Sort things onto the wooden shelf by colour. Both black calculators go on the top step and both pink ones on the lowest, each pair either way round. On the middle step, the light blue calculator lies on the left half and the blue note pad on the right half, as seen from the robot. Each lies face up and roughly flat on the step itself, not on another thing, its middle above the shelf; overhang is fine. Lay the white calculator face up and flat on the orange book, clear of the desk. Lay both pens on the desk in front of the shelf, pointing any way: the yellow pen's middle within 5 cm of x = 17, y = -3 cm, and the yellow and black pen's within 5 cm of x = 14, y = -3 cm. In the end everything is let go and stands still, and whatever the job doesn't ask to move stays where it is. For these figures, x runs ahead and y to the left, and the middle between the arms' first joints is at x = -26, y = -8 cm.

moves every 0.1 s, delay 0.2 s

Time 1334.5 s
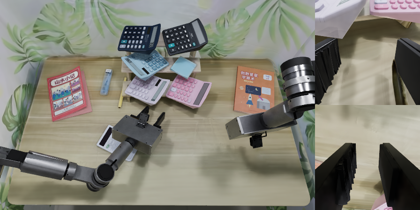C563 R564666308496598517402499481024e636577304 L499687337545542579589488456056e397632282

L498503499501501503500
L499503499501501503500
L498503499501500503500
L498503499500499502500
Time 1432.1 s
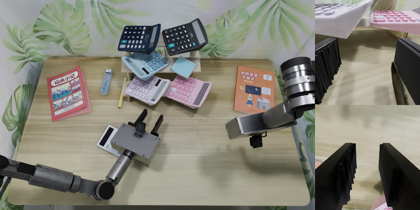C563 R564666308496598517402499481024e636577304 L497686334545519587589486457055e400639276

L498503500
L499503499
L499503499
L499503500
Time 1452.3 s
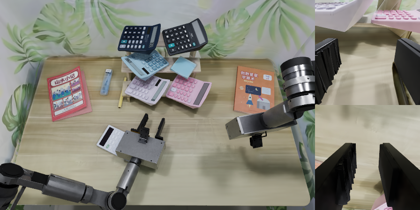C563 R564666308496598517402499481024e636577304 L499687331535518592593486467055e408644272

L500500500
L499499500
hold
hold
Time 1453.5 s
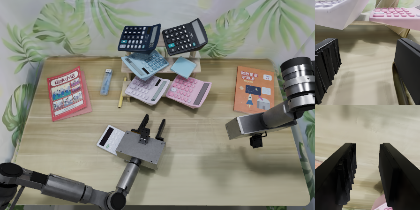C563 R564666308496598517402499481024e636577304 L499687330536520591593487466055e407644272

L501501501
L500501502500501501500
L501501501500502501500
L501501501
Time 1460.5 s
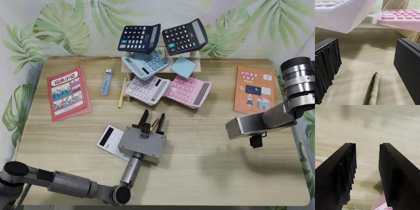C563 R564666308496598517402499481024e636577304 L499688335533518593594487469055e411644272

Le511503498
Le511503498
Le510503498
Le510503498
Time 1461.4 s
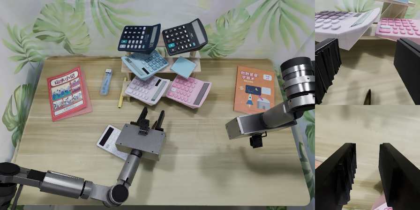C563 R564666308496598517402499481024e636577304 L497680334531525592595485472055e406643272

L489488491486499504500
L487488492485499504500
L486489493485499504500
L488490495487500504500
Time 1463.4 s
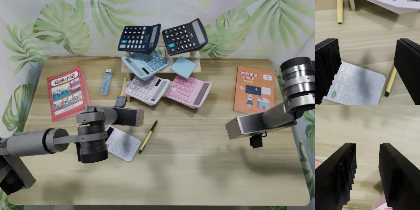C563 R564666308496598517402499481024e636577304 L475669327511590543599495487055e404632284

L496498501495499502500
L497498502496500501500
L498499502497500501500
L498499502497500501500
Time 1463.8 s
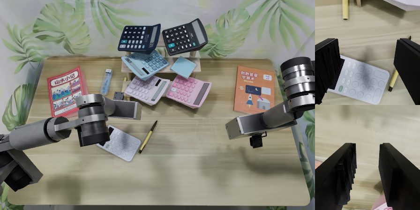C563 R564666308496598517402499481024e636577304 L473668327508593535599496488055e406631286

L498499503497500500500
L499499503497500500500
L499499502497500501500
L499499502498500501500
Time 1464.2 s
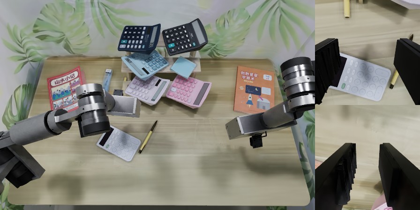C563 R564666308496598517402499481024e636577304 L472668328507595530599496488055e407629287

L499499502498500501500
L498500502497499501500
L499500502
L499499502498500500500
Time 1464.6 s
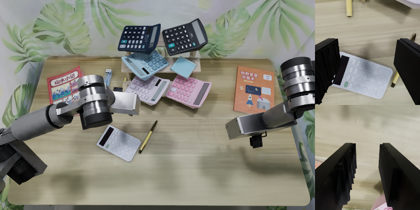C563 R564666308496598517402499481024e636577304 L471668329505596527599498488055e408628288

L499499501497500501500
hold
L500499500497500500500
L498500499495500501500
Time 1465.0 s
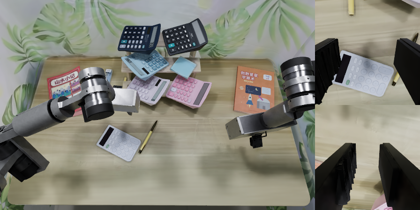C563 R564666308496598517402499481024e636577304 L470667329504597523599498489055e409627290

L499499498494500502500
L499499498495500502500
hold
hold
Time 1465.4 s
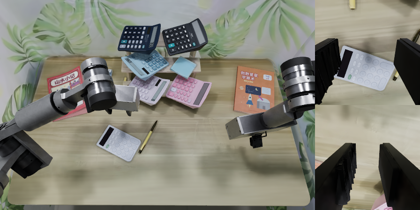C563 R564666308496598517402499481024e636577304 L470667329502599516599500489055e411625291

hold
hold
L506502498499502500493
L511505497498503500493
L512506496498503501500
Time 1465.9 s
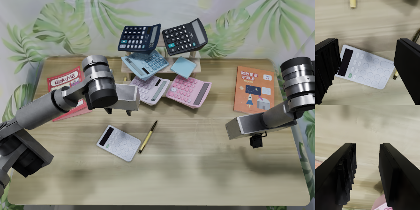C563 R564666308496598517402499481024e636577304 L470667328502599515599500489053e412624291

L508504497499503501500
L508504497499503500485
L510507496498503500485
L511508496498504501500
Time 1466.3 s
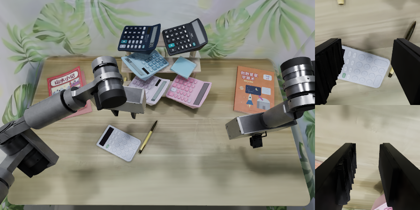C563 R564666308496598517402499481024e636577304 L474669327502599512599500484044e415625291

L511507496499504501500
L511507495499504500500
L510507495498504500500
L509506496499503501500
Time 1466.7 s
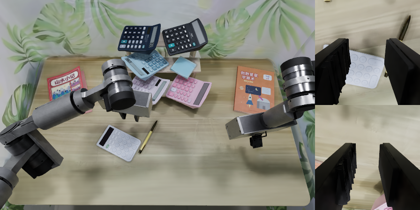C563 R564666308496598517402499481024e636577304 L479672325502599510598500479035e418625291

L509507497499503501489
L509509496498504500489
L509509496498504500500
L509509495498504501500
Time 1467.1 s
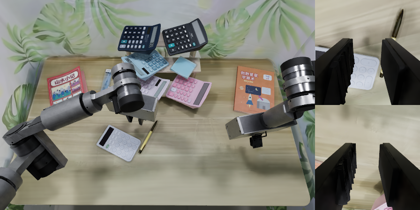C563 R564666308496598517402499481024e636577304 L483676324502600508596500473026e422625291

L508509495499504501500
L507507496499503501500
L506507497499503501500
L506506498499503500500
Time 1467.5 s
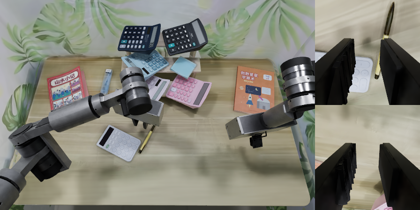C563 R564666308496598517402499481024e636577304 L487679322501600505595501468025e425626291

L505505497499502500500
L504505497499502500500
L503505498499502500500
L503505498499502501500
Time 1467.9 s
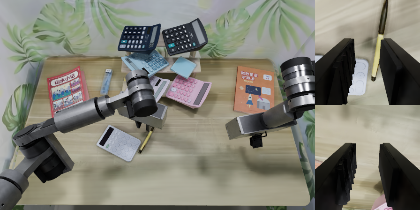C563 R564666308496598517402499481024e636577304 L489682321501600504593500464025e427626290

L503505498
L502504498499502500500
L502503498
L502503499
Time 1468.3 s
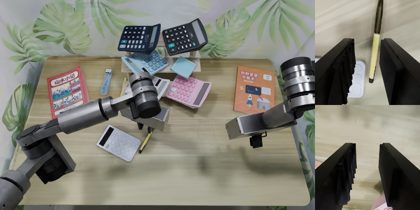C563 R564666308496598517402499481024e636577304 L491684320501600502592500461025e428626290

L502503499500501500500
L502503499
L501502499499501501500
L501502499
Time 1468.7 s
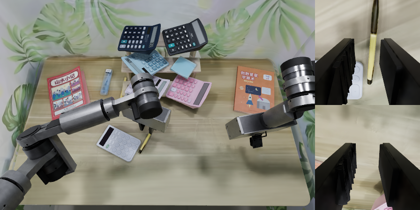C563 R564666308496598517402499481024e636577304 L492685320501600502591500459025e429626290

L501501499
L500502499500501500500
L501502499
L501502499
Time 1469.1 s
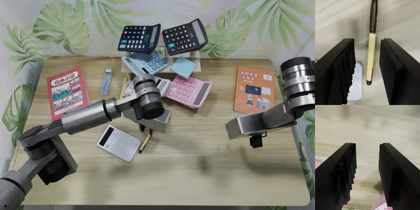C563 R564666308496598517402499481024e636577304 L492686319500600501591500459025e429626289

L501502499499501500500
L500502499
L500502499
L501502499500501500500
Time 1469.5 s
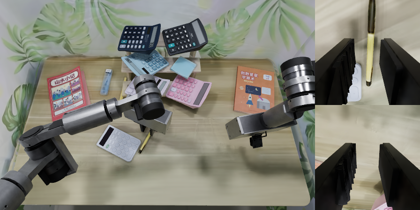C563 R564666308496598517402499481024e636577304 L492687319500600501590500457025e430626289

L501502500
L500502499500501500500
hold
hold
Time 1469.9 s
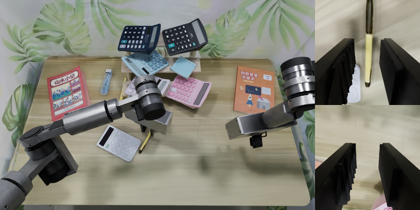C563 R564666308496598517402499481024e636577304 L493687319500600500590500456025e430626289

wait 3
L500506499
L500512498500501500500
L499514497
L499508498
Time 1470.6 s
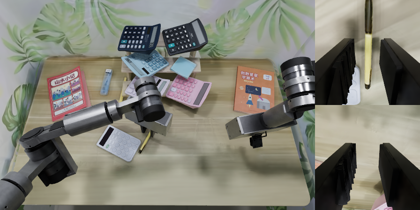C563 R564666308496598517402499481024e636577304 L493689318501600501589500455025e430627289

L499508498
L500511499
L500509499
L500506499500500501494
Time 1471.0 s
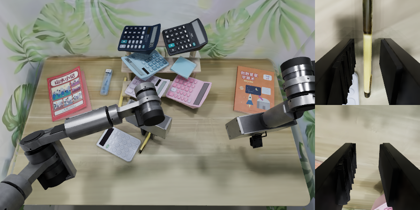C563 R564666308496598517402499481024e636577304 L493693317501600501589500455025e429629287

L500506500500500501494
L500503500500500500489
L499501500500500500490
hold
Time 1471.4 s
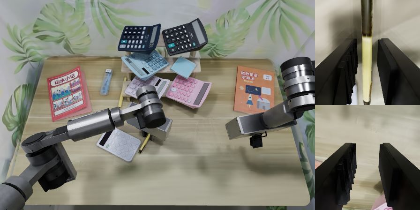C563 R564666308496598517402499481024e636577304 L493696317500600500589500455017e430630287

hold
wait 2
L502500500500497500500
L505500501500494500500
L507500501500492500500
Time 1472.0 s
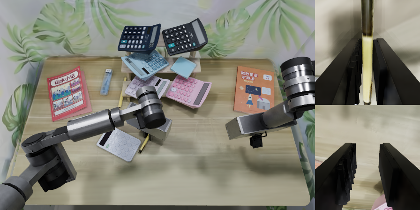C563 R564666308496598517402499481024e636577304 L493697317500600500590500455011e430630287

L507499501500491500500
L506500501500492500500
L503500501500496500500
L503499501500496500500
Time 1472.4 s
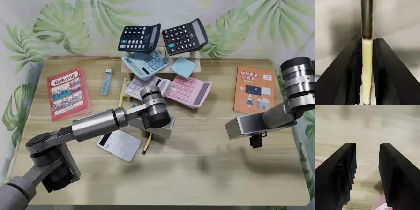C563 R564666308496598517402499481024e636577304 L495697318499600501594501466010e433630286

L505500501500494500500
L505500501500494499500
L504500501500494500500
L503500501500495500500
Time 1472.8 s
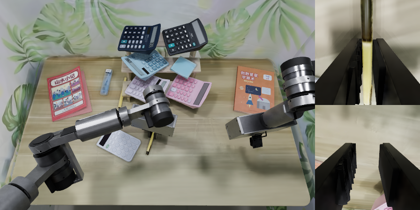C563 R564666308496598517402499481024e636577304 L497697318499600501596501473010e435629286

L503500500500497500500
L503500500500497500500
L503500501500496500500e501495504
L502500501500496500500e500494504
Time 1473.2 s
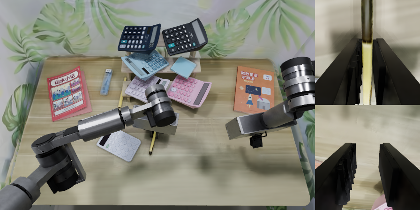C563 R564666308496598517402499481024e636577304 L498697319499600501598501480010e436629286

L502499501500497500500
L502500501500497500500
L502500501500497500500
L502500500500497500500
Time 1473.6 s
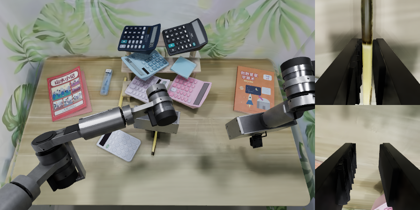C563 R564666308496598517402499481024e636577304 L499697319500600500599500485010e437628287

L502500500500496500500
hold
L502500500500498500500
L503500501500497500500e501494504
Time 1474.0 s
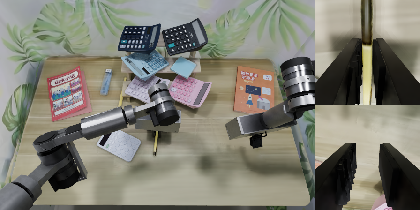C563 R564666308496598517402499481024e636577304 L500697319500600500599500490010e438627287

L503500501500497500500e501494504
L501500501500497500500
L501500500
L501500500500499500514
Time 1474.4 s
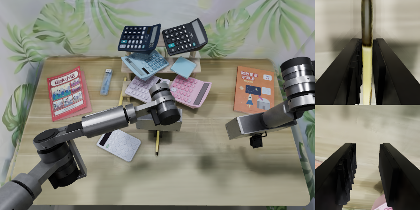C563 R564666308496598517402499481024e636577304 L501697319500600500600500494010e438626287

L500500500500499500514
hold
hold
hold
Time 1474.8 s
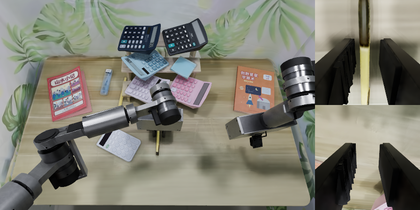C563 R564666308496598517402499481024e636577304 L502697319500600500600500495024e438626288

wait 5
L500489500
L500478500
L499473502
L498472504
L486479514500501500500
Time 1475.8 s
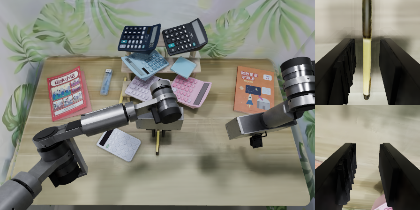C563 R564666308496598517402499481024e636577304 L501691319500600500600500495024e438624289

L473487522
L461491530500502500500
L454492536
L451491538501502500500
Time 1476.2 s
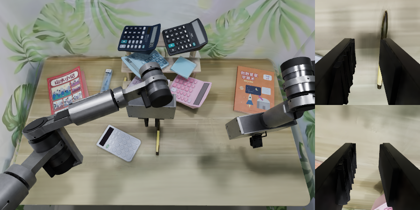C563 R564666308496598517402499481024e636577304 L493683326500600500600500494024e432620293

L451491538
L458495533500501500500
L465498528
L478508517500501500500
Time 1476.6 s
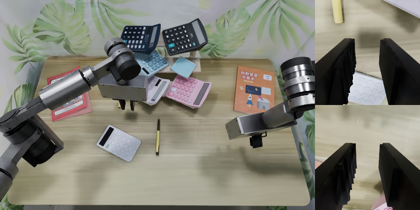C563 R564666308496598517402499481024e636577304 L472680341499600500600501490024e420617296

L489516508
L495510503
L498502500
hold
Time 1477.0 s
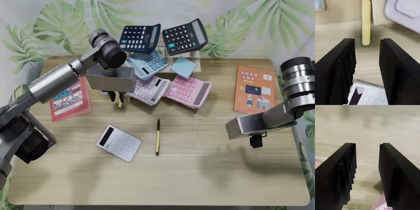C563 R564666308496598517402499481024e636577304 L464683348500600500599500490024e416615297

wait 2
L500510498
L501520497
L500525497
L500526498
